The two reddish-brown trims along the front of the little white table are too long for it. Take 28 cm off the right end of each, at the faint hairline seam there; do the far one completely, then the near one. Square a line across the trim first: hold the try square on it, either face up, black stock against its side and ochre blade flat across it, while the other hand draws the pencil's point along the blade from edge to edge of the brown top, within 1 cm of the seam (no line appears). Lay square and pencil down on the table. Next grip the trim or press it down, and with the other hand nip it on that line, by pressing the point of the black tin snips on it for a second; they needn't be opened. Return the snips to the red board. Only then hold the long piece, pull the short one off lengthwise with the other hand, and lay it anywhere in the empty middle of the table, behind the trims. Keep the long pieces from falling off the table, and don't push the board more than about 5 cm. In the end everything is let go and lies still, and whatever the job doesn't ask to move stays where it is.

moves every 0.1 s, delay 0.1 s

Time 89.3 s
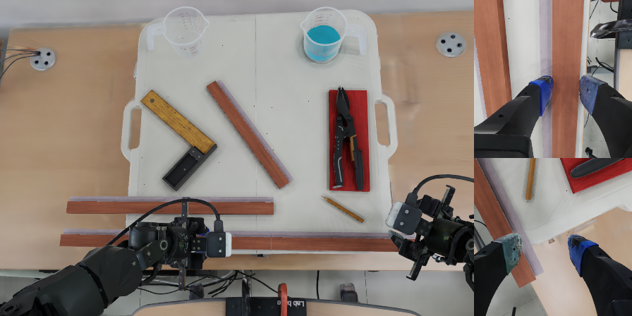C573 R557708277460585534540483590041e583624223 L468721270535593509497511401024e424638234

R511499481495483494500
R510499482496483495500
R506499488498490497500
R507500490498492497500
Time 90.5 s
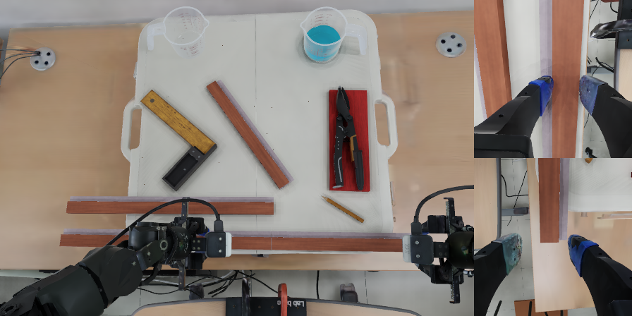C573 R564709266464593510503490599041e585620224 L468721270535593509497511401024e424638234

R497504500
R497501500
R497500500
R497500500
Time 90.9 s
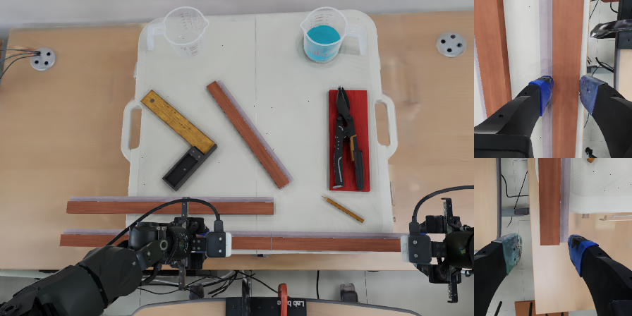C573 R564711266464593510503491600041e585621225 L468721270535593509497511401024e424638234

R497500500
R497500499
R498500499
hold
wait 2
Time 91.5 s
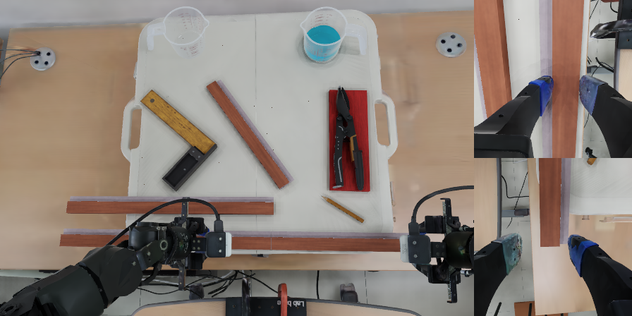C573 R564711266463593510502491600041e584622225 L468721270535593509497511401024e424638234

R498510502
R498519503
R497521504
R498518505
R499514504
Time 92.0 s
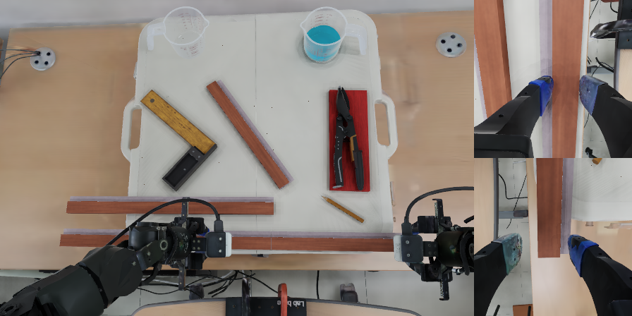C573 R562718267463592509502491600041e581627228 L468721270535593509497511401024e424638234

R500511502
R501507500
R501505500
R501502500500499500460
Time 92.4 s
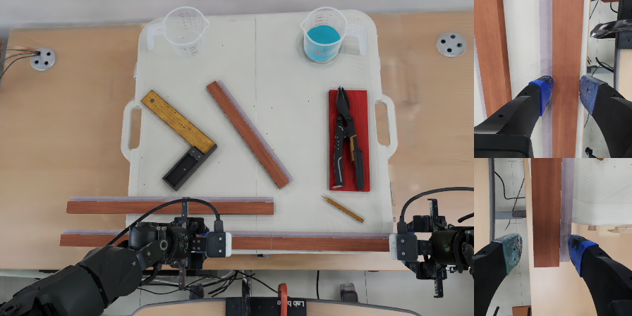C573 R562721267463592510502490600041e579630229 L468721270535593509497511401024e424638234

R501501500500499500460
R501500501501500500475
R501500501500501500476
R501500501500501500476
